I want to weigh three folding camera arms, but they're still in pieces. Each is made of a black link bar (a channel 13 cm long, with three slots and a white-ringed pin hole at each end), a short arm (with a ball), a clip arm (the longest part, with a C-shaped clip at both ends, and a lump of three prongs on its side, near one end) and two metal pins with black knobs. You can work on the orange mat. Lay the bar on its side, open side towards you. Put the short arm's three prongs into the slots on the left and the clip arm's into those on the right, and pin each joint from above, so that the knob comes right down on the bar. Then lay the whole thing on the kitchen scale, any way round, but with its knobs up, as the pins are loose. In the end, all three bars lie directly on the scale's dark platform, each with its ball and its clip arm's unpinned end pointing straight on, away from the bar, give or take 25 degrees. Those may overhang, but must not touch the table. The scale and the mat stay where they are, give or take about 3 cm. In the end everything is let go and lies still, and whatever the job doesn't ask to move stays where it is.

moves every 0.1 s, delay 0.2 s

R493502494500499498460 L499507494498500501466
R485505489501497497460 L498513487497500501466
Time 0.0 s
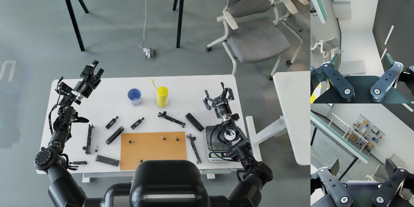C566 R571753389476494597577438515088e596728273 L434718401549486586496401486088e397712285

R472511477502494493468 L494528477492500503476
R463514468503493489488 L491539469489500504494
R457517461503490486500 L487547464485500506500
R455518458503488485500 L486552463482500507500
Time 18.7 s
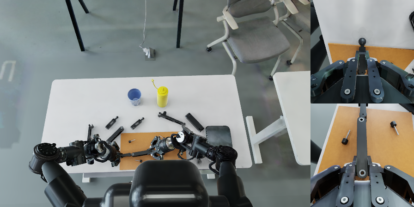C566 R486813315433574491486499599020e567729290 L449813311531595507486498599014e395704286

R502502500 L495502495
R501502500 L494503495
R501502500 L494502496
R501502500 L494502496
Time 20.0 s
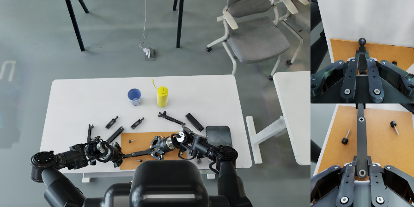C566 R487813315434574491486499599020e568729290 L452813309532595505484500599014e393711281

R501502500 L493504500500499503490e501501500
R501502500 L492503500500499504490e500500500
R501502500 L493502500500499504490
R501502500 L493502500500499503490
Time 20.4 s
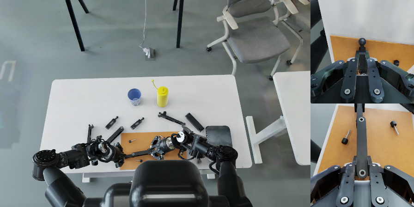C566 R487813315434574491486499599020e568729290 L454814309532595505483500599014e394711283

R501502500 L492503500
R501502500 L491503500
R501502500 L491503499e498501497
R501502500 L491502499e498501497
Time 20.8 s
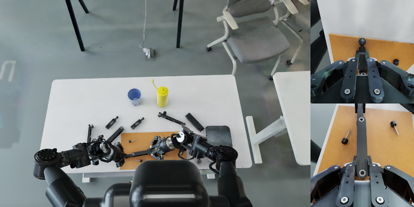C566 R487813315434574491486499599020e568729290 L455814310531595505483500599014e395710284

R501502500 L491502499
R501502500 L491502499
R501502500 L500500500500500500490
R501502500 L500500500
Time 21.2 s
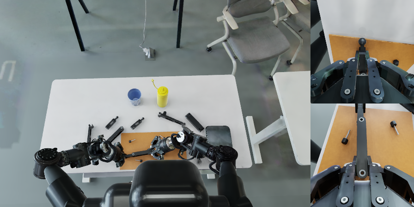C566 R487813315434574491486499599020e568729290 L454814310531595505483500599014e395710284

R501502500
R501502500
R501502500 L498500501
R501502500 L498500503
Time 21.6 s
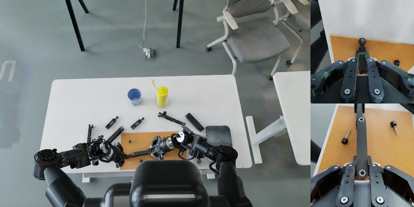C566 R487813315434574491486499599020e568729290 L454814309531595505483500599014e395711283

R501502500 L499500504
R502502500 L499500504
R502502500 L499500503
R501502500 L499499503
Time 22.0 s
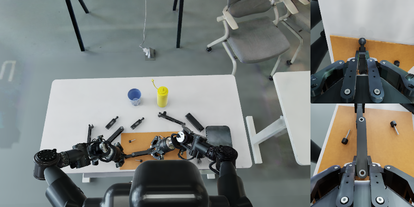C566 R487813315434574491486499599020e567729290 L454814309531595504483501599014e395711283

R501502500 L500499503
R501502500 L500499503
R501502500 L500499502
R502502500
R502502500
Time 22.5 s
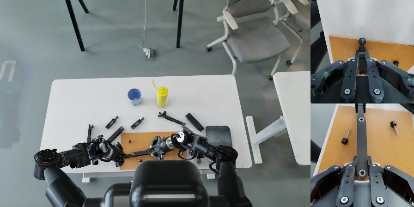C566 R487813315434574491486499599020e567729290 L454814310531595505483500599014e395711283

R501502500
R501502500 L501500501
R502502500
R502502500
R501502500
R501502500
R502502500
R502502500
R501502500
R501502500
R502502500
R502502500 L500500500500500500514
R501502500 L500500500500500500514
R501502500 L500500500500500500511
R502502500
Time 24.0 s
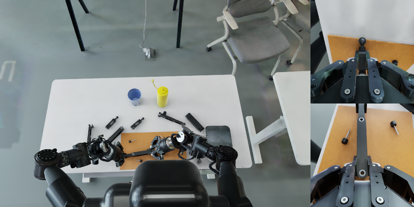C566 R487813315434574491486499599020e567729290 L454814310531595505483500599020e395711283

R502502500
R501502500
R501502500
R502502500 L498493500
R502502500 L496486500
R501502500 L492474505500498497500
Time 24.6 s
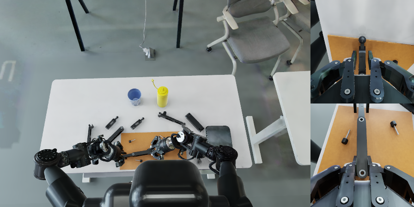C566 R487813315434574491486499599020e567729290 L454814310531595505483500599027e394710283

R501502500 L490467510500495494500
R502502500 L491477527503490487500
R502502500 L495489538506486480500
R501502500 L494505534506487483500
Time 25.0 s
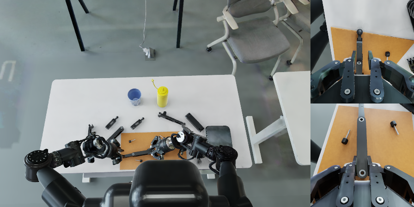C566 R487813315434574491486499599020e567729290 L452803314538592507479501598027e390705281

R501502500 L498513526505490487500e504516497
R502502500 L504514516503494491500e507515502
R502502500 L504513510502496495500
R501502500 L503508503501498497500
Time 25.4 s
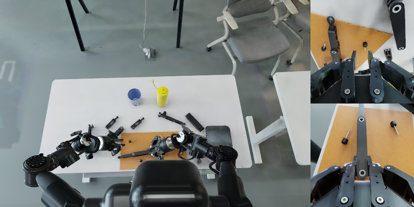C566 R487813315434574491486499599020e567729290 L452804328556580522464499593027e389709277

R501502500 L502503500
R502502500
R502502500
R501502500
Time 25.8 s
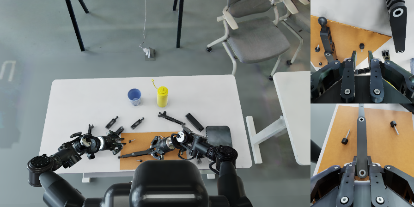C566 R487813315434574491486499599020e567729290 L453806329558577525461499592027e391712278

R501502500
R502502500
R502502500
R501502500 L506508502
R501502500 L512516505
R502502500 L515518504
R502502500 L514517503
R501502500 L510513502
R501502500 L508510501
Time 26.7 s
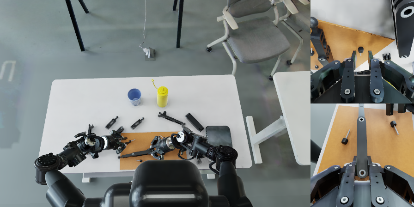C566 R487813315434574491486499599020e567729290 L457812332558577525461499592027e395716280

R502502500 L504505500500500500473
R502502500 L502502498500500500473
R501502500 L500501498500500500484
R501502500 L500501498499500501488
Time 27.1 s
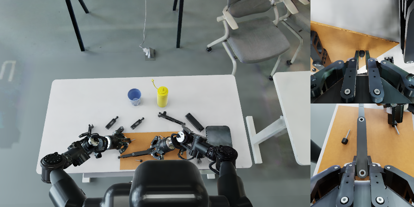C566 R487813315434574491486499599020e567729290 L459815332558577526461499592014e398719281

R502502500 L499501499499500501488
R502502500 L499501499500501500488
R501502500
R501502500
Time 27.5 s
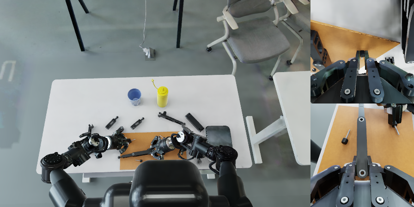C566 R487813315434574491486499599020e567729290 L459815332558577526461499592012e398719281

R502502500
R502502500
R501502500
R501502500
R502502500
R502502500
R501502500 L500491499
R501502500 L500482499
R502502500 L500475501512512505490
R502502500 L500474500524524510490
